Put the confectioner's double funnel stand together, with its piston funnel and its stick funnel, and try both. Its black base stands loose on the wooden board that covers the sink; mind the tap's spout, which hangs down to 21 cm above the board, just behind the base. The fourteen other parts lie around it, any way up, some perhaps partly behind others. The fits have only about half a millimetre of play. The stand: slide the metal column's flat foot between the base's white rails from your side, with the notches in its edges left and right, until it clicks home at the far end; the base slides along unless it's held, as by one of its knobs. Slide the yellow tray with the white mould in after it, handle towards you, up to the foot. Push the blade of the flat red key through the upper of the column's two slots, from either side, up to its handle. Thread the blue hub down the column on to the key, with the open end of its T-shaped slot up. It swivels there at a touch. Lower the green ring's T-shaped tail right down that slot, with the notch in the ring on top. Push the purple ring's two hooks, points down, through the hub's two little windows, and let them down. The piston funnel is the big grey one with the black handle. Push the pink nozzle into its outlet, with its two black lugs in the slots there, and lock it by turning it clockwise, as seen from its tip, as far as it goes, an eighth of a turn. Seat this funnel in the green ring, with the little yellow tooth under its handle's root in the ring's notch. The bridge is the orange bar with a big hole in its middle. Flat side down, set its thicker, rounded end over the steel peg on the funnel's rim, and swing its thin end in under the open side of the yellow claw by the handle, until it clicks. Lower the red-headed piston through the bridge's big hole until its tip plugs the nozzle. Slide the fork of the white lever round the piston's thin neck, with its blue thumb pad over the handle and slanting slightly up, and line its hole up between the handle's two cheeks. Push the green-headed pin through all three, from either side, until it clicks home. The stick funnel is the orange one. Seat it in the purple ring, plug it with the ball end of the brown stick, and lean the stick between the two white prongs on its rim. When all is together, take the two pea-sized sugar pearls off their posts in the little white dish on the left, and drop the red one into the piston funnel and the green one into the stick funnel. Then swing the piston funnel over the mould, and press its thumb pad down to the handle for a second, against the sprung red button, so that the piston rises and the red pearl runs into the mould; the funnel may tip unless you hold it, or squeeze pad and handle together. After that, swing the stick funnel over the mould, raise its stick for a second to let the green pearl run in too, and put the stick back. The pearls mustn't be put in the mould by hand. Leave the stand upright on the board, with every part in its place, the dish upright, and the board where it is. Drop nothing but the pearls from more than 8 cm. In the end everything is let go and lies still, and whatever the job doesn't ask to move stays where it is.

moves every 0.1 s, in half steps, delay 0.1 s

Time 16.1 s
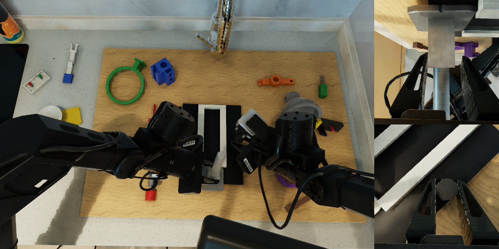C569 R530669305452571551573500568020 L518660283573568496505500600030

R499502496 L495514528502496506500
R499502496 L494516531504494505500
R498502494 L494516533505494505500
R498502494 L493520535504494507500
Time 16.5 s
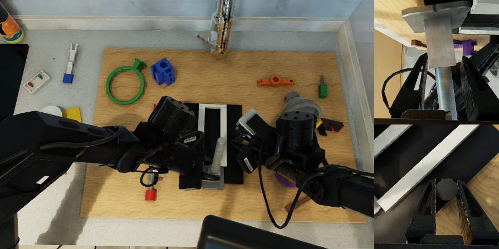C569 R530669305452571552573500568020 L519659286574567496506500600030

R499502496 L492524531502494508500
L490528525500496508500
L489528530503494510500
L490528532505492509500
